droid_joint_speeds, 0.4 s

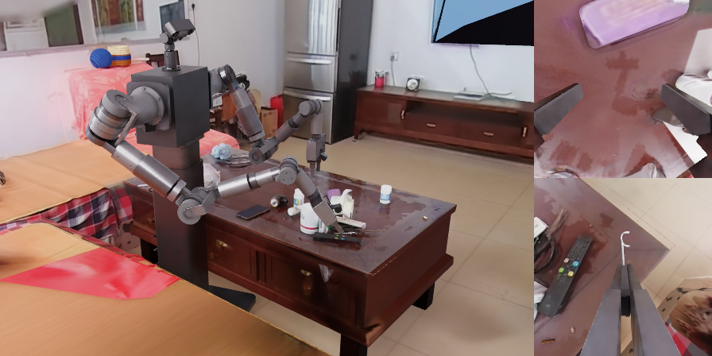R joints 143 -99 -97 -58 8 75 -12, 682 -103 107, 54 25 -80, 42 -91 0, 0. L joints -115 -86 105 -110 -13 133 -20, 454 423 117, 1 -1 -100, -2 -100 1, 80. Camera 991 -1675 873, -32 88 -34, 94 34 0

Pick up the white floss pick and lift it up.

[0.00, 0.02, -0.12, -0.21, 0.05, 0.18, 0.13, 1.00, 0.00, 0.00, 0.00, 0.00, 0.00, 0.00, 0.00, 0.00]
